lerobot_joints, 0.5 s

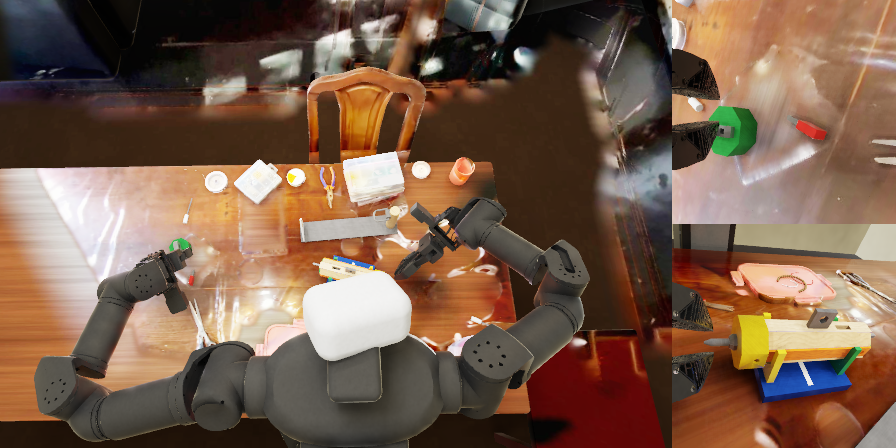R joints -62 -56 87 -92 -54 42 64, 293 -167 85, -43 65 -62, 69 -20 -69, 19. L joints 41 72 25 -105 -76 -36 -31, 379 505 84, 45 8 -89, -31 95 -8, 19. Camera 28 25 1325, 33 0 -94, -2 -100 0
{"right_j1.pos": -61.6, "right_j2.pos": -56.4, "right_j3.pos": 87.2, "right_j4.pos": -91.8, "right_j5.pos": -54.5, "right_j6.pos": 42.1, "right_j7.pos": 64.1, "right_grip.pos": 21, "left_j1.pos": 41.3, "left_j2.pos": 72.0, "left_j3.pos": 24.9, "left_j4.pos": -105.0, "left_j5.pos": -76.1, "left_j6.pos": -36.1, "left_j7.pos": -30.7, "left_grip.pos": 21}

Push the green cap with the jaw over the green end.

{"right_j1.pos": -61.6, "right_j2.pos": -56.4, "right_j3.pos": 87.2, "right_j4.pos": -91.8, "right_j5.pos": -54.5, "right_j6.pos": 42.1, "right_j7.pos": 64.1, "right_grip.pos": 22, "left_j1.pos": 42.8, "left_j2.pos": 71.9, "left_j3.pos": 24.4, "left_j4.pos": -104.4, "left_j5.pos": -83.1, "left_j6.pos": -33.9, "left_j7.pos": -28.7, "left_grip.pos": 21}
